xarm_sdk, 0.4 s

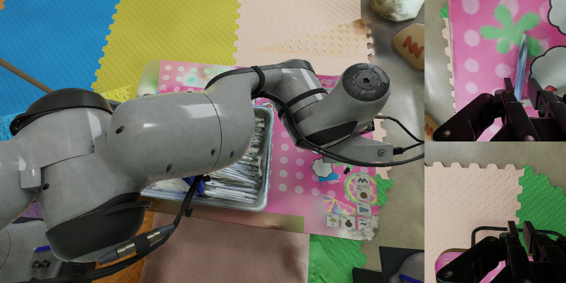R 397 -523 382, 0 0 -100, -100 0 0, 16. L 357 -302 289, 14 -26 -96, 0 96 -26, 26. Camera 51 -8 984, 36 7 -93, 8 -100 -5
right.set_servo_cartesian([396.7, -523.3, 381.9, -179.8, -0.2, -90.0])
right.set_gripper_position(150)
left.set_servo_cartesian([356.6, -302.0, 289.3, -164.6, 7.9, -177.7])
left.set_gripper_position(248)

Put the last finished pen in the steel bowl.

right.set_servo_cartesian([396.7, -523.3, 381.9, -179.8, -0.2, -90.1])
right.set_gripper_position(156)
left.set_servo_cartesian([354.7, -302.0, 289.4, -164.6, 7.8, -178.2])
left.set_gripper_position(0)
